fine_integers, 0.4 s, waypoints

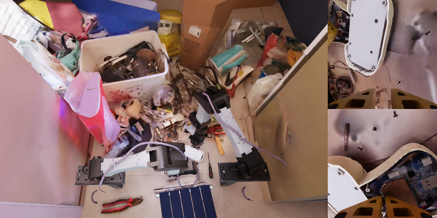R 225 -158 60, -22 11 -97, 60 -76 -22, 1. L 110 -77 101, 46 -31 -83, -83 19 -53, 12. Camera -145 20 1258, 46 1 -89, -2 -100 -2
22503,-15757,5968,-27818,-9842,2483,136,10987,-7741,10136,-17018,22727,-8046,1240

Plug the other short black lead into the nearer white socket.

22507,-15557,5968,-27812,-9885,2367,0,10990,-7733,10157,-17015,22746,-8085,1250
